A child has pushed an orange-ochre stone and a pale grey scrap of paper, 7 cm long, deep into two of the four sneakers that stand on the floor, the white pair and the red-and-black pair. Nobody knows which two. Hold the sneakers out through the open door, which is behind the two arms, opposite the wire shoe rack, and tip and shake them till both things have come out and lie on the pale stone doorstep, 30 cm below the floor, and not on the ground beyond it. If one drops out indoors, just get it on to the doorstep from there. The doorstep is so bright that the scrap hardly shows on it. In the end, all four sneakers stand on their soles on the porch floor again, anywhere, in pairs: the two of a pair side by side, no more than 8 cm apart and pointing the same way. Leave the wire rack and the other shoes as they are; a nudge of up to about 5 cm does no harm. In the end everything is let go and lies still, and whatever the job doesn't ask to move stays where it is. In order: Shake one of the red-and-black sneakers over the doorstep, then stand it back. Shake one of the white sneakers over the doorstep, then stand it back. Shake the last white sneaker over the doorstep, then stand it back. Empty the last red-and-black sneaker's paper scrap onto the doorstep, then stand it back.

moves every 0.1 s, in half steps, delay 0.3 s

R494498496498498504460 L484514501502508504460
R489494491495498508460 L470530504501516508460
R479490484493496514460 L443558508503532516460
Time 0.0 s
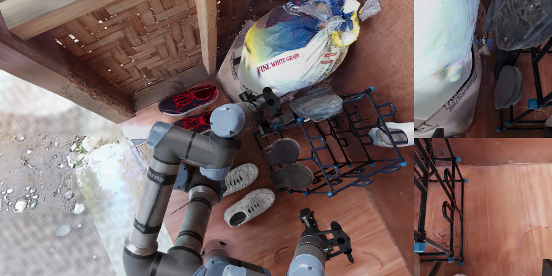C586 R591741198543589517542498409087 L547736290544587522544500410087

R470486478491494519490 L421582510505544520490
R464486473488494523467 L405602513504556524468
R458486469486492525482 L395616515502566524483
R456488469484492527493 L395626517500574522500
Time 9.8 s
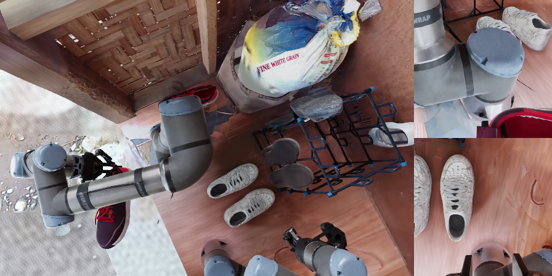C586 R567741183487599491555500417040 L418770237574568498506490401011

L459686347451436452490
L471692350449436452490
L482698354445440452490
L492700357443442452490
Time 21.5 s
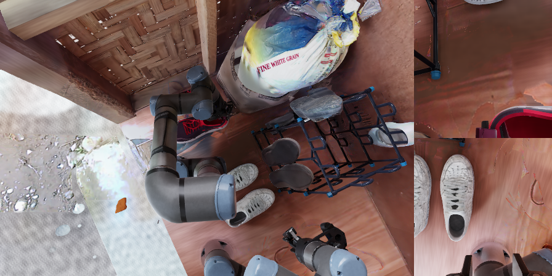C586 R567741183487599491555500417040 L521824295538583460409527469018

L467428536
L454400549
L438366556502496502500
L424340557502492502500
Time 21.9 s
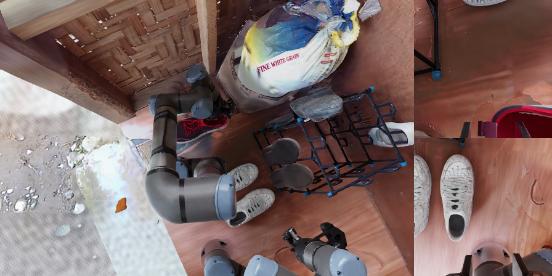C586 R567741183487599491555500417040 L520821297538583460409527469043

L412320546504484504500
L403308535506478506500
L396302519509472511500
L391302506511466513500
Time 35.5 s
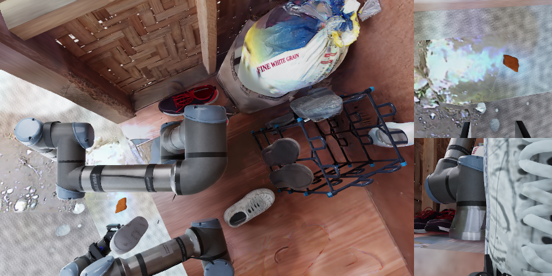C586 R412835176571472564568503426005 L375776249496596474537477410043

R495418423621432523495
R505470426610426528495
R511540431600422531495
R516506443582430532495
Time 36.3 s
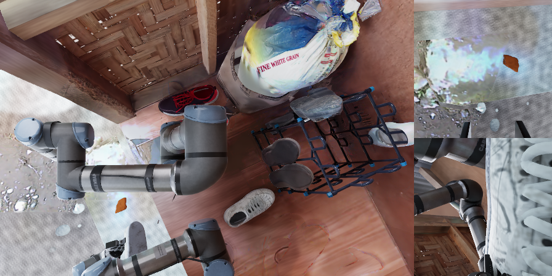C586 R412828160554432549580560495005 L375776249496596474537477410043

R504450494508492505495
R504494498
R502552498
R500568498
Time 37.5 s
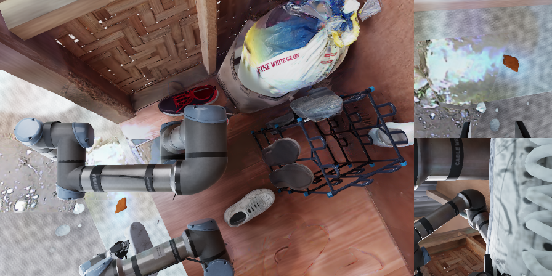C586 R414836158553429547575565513005 L375776249496596474537477410043

R500490500
R498490500
R498494500
hold
hold
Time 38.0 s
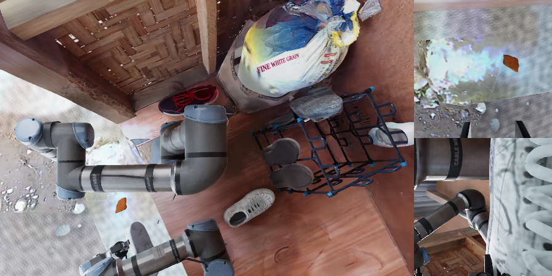C586 R414835158553429547575565513005 L375776249496596474537477410043

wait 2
R504488504491500509495
R507476509484502521495
R517452517467502544495
R525434522453502563495
R530416528440502578495
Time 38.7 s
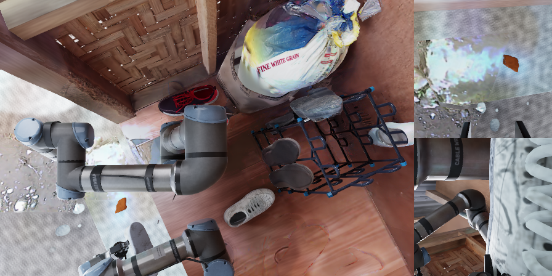C586 R414833158554431548574566512005 L375776249496596474537477410043

R532406530434502587495
R534400532429500591495
R534398532427498593495
R536396533427494593495
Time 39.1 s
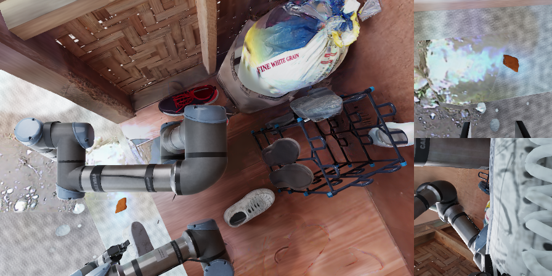C586 R417824161569458559554584496005 L375776249496596474537477410043

R538394531427492591495
R542392533429490589495
R544390533430488585495
R550388536432486583495
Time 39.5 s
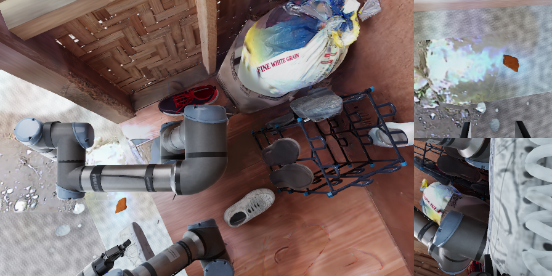C586 R421811165576505565520593469005 L375776249496596474537477410043

R553386538434484581495
R563386543434482579495
R571388547434480578495
R584392558432480577495
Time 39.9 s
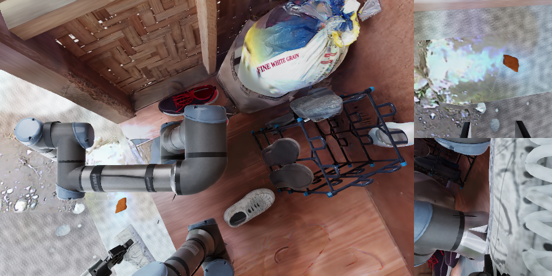C586 R426797169563549560490582443005 L375776249496596474537477410043

R597394567430480577495
R613404580428482577495
R628410591426482577495
R630428594435484574495
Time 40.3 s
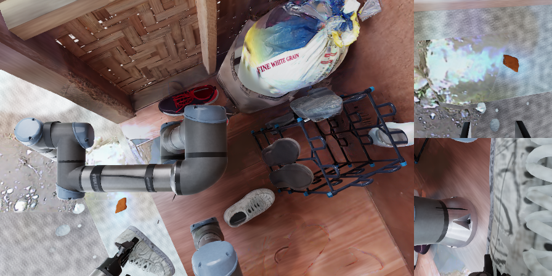C586 R436783176538581545473557422005 L375776249496596474537477410043

R628440591443486568495
R620454587455488563495
R614464582466488558495
R615476578476488552495
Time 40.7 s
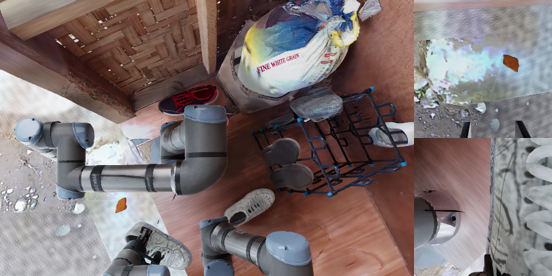C586 R451773187509598519467521408005 L375776249496596474537477410043

R615486576486486551495
R623500577497480546495
R629510577507476541495
R639534580516464531495
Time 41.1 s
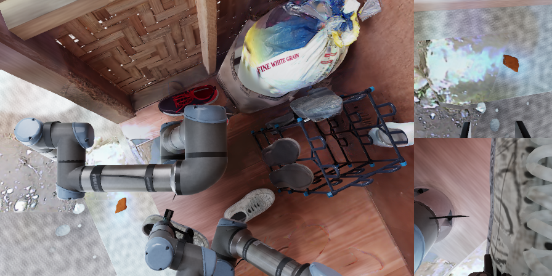C586 R466770196486599504469499405005 L375776249496596474537477410043

R646554585523454522495
R648586587524440508495
R648614589524428496495
R640648588519416485495
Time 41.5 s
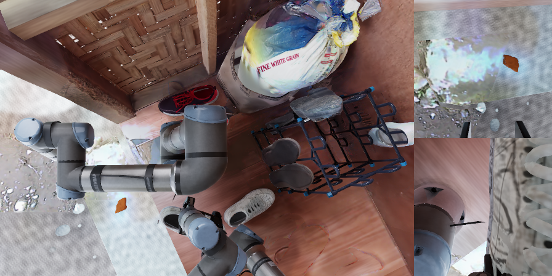C586 R482772206471596503480497402005 L375776249496596474537477410043

R632672588512408477495
R615696580504408472495
R601712573498410468495
R576710558496426472495
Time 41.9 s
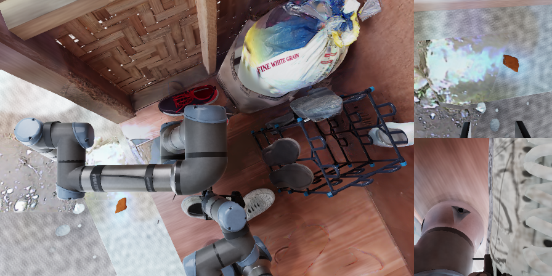C586 R499787216473596503511506401005 L375776249496596474537477410043

R557702544496440478495
R536672529497460486495
R521644518499476492495
R511608509500486496495
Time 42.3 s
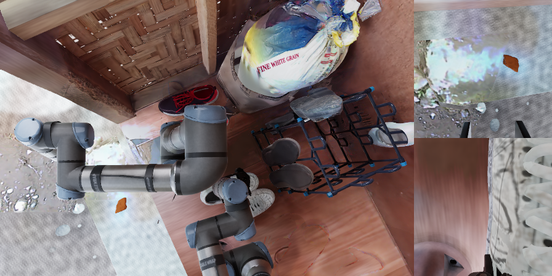C586 R511811225485599495545502411005 L375776249496596474537477410043

R504582504500494498495
R502554504
R500534504
R500518504
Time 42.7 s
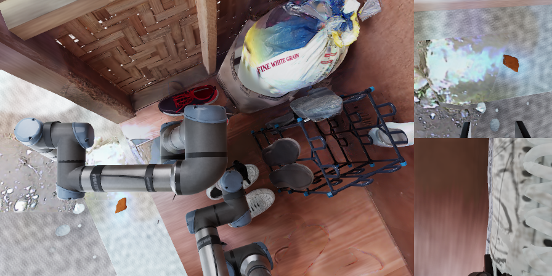C586 R513828227490599492554499416005 L375776249496596474537477410043

R500510504
R500504504
hold
hold
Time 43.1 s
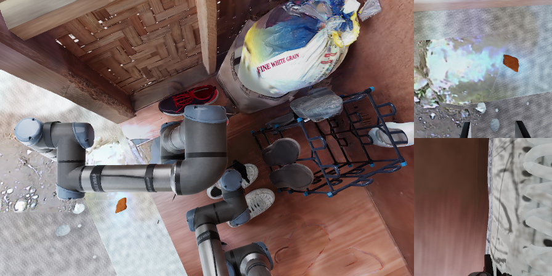C586 R513832227490599492555499416005 L375776249496596474537477410043

hold
R500498500500500500540
R500498500500500500540
R500496500500500500540
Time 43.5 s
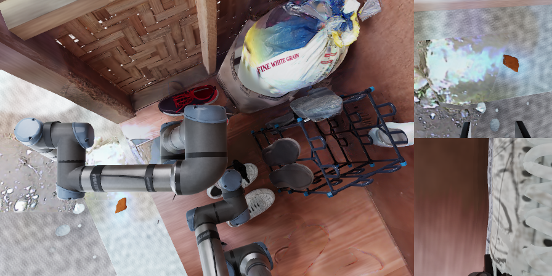C586 R513832227490599492555499416005 L375776249496596474537477410043

R500496500500500500540
R502476500500500500527
R504458502500500500512
R508426503
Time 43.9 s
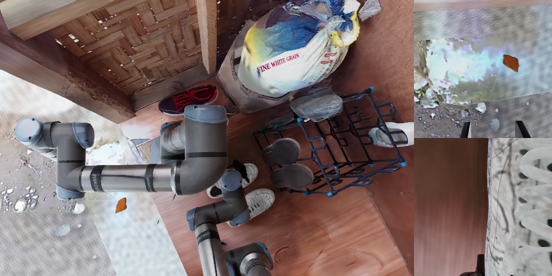C586 R513832227490599492555499416032 L375776249496596474537477410043

R512398505
R518366499
R527340492502500502500
R545352453504498504500
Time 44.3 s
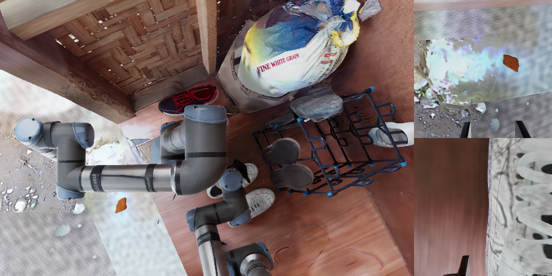C586 R514826228490599493555500416045 L375776249496596474537477410043

R564370416508498507500
R577428377511498509500
R583478352513498511500
R579526345513500509500
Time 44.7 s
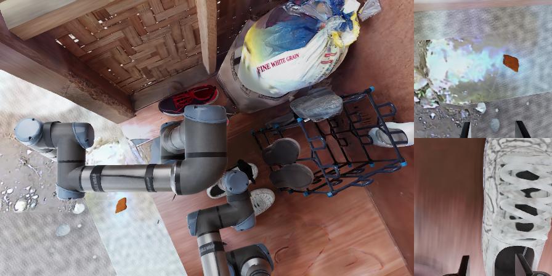C586 R518809226489599494555501416045 L375776249496596474537477410043

R573556349514500507500
R557564374510500505500
R545562397508500503500
R529544432506500502500
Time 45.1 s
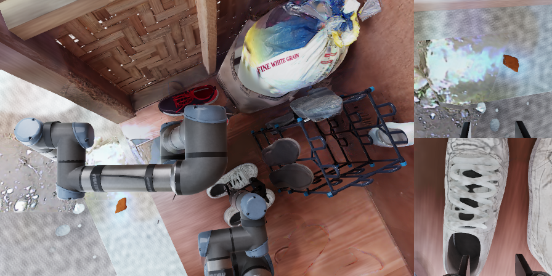C586 R528806209485599500555508417045 L375776249496596474537477410043

R517528459
R508516476
R503508488
R500504494
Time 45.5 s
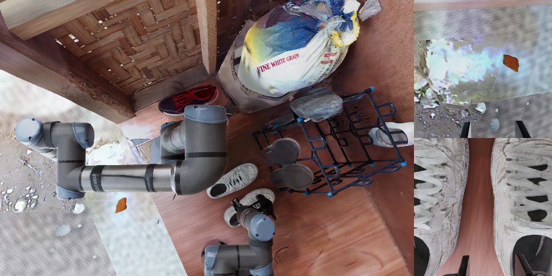C586 R533813197484599503555512417045 L375776249496596474537477410043

hold
hold
hold
hold
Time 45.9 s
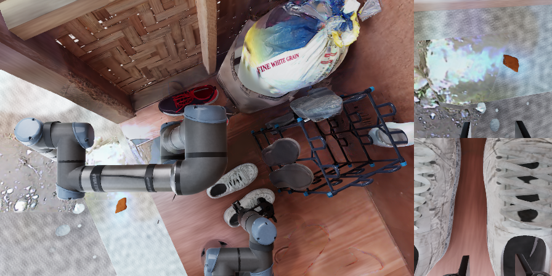C586 R533814196483599503555512417045 L375776249496596474537477410043

hold
R498510502
R498522502
R496534504
R494542504
R494546504
R494542504
R494540502
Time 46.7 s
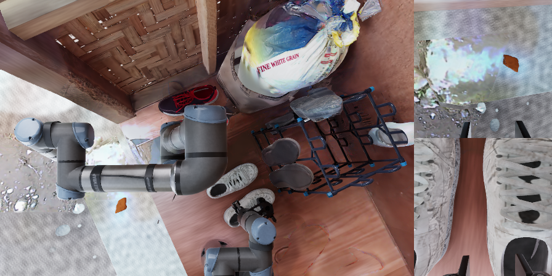C586 R533816196483599504555512417045 L375776249496596474537477410043

R496538502
R496536502
R496534502
R496532502
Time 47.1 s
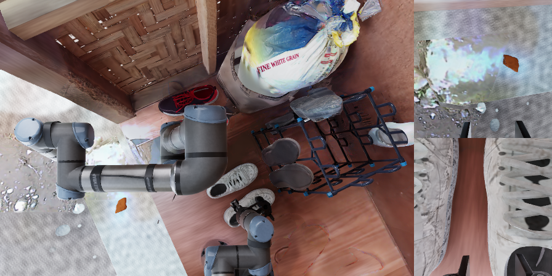C586 R532821196483599504555512417045 L375776249496596474537477410043

R496530502
R496526500
R496522500
R496520500
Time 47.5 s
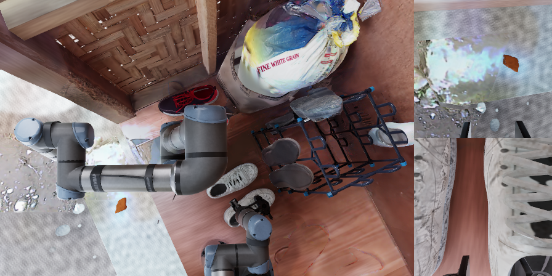C586 R532825197483599504555512417045 L375776249496596474537477410043

R498518500
R498518502
R498516502
R498514502
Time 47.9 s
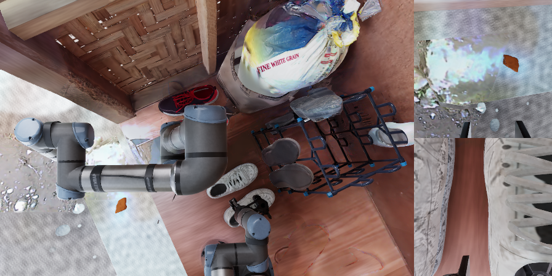C586 R531828197483598504555512417045 L375776249496596474537477410043

R498514500
R498512500
R498512500
R500510500
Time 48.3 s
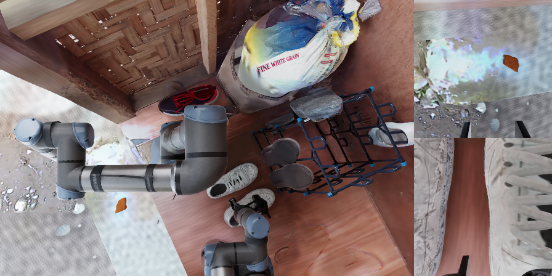C586 R531830197483598504555512417045 L375776249496596474537477410043

R500510500
R500510500
R500510500
R498510500
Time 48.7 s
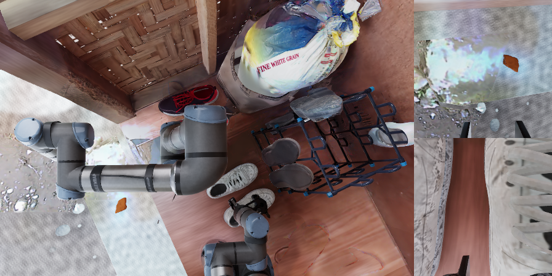C586 R531831197483598504555512417045 L375776249496596474537477410043

R498508500
R498508500
R500508500
R500508500
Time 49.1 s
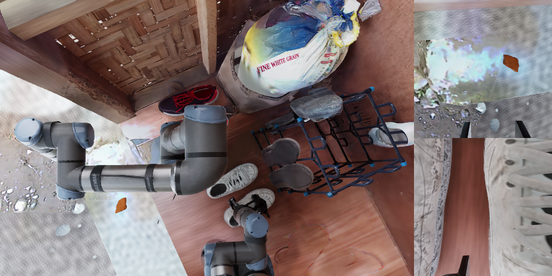C586 R530832197483598504555512417045 L375776249496596474537477410043

R500506500500500498460
R500506500500500498460
R500504500500500498460
hold
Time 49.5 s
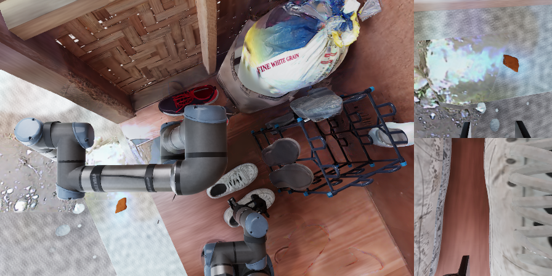C586 R530833197483599504555512417045 L375776249496596474537477410043

R500502502500500500470
R500500502500500500485
R500500500500500500493
R500500500500500500493
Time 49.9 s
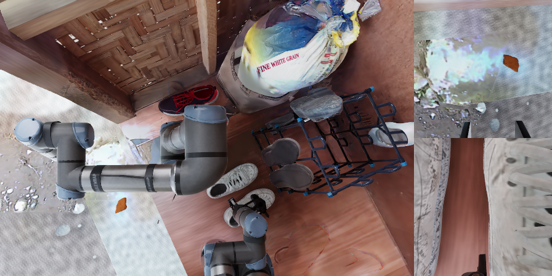C586 R530833197484599504555512417006 L375776249496596474537477410043

R500500500500500500493
R500480498
R500460498
R504420504500502498493
R505384512502504496493
R505342514503512492493
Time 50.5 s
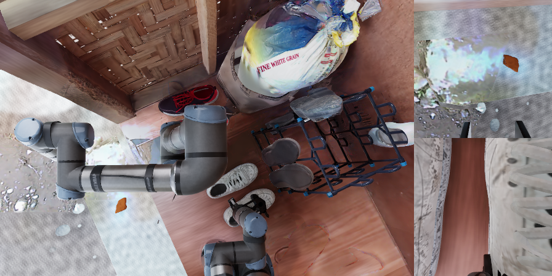C586 R530832197484599504555512417006 L375776249496596474537477410043

R503310514505520490493
R489286507505528490493
R478270500507534492493
R452268497504532494493
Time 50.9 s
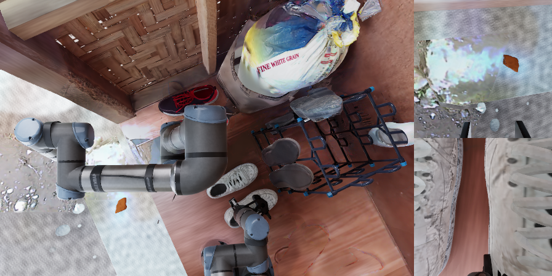C586 R531818199486599505553512416006 L375776249496596474537477410043

R432270493504530498493
R396290495500524500493
R368310497496516502493
R332352498488508499493
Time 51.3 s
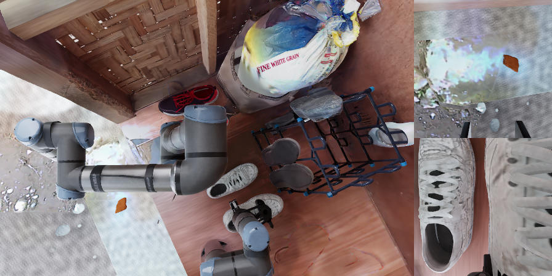C586 R527791200490599509542512410006 L375776249496596474537477410043

R307388500482500497493
R286434499479494488493
R274468496479488482493
R268502489482486475493
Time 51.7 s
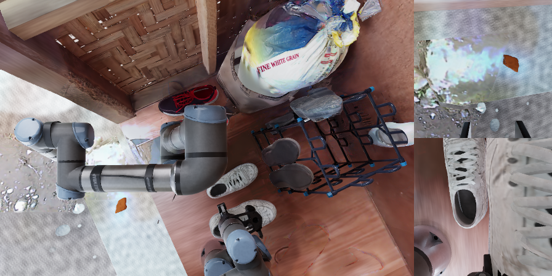C586 R510769200490599507536510407006 L375776249496596474537477410043

R267526481484484469493
R271552472489482463493
R274568464493482457493
R282588458499480452493
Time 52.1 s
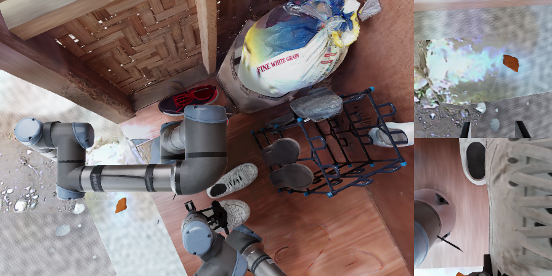C586 R483766201498600498541499409006 L375776249496596474537477410043

R287602453506480448493
R301620446512476443493
R312634440517474437493
R332652438523470427493
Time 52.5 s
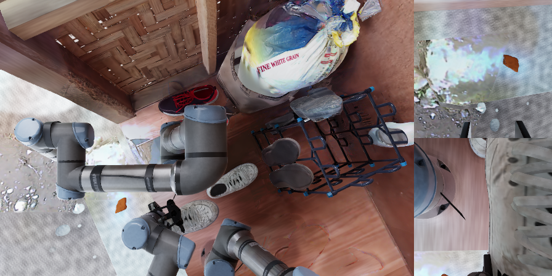C586 R456775197517599496546489412006 L375776249496596474537477410043

R350664437530468420493
R378674439536464410493
R398678441541462407493
R420680446547460403493
